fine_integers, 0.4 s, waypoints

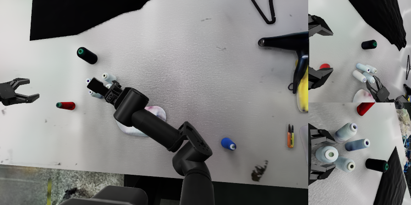R 420 146 73, 42 55 -72, 80 -60 0, 55. L 404 467 193, 38 -46 -80, -77 -63 0, 83. Camera 296 -200 792, 7 16 -98, 1 -99 -16
41955,14616,7281,-23669,-11739,-9479,5524,40380,46682,19307,24843,-11759,8267,8292

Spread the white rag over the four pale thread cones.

39796,11597,12065,-23700,-11672,-9438,5651,38264,41047,17532,26500,-10347,7333,7734
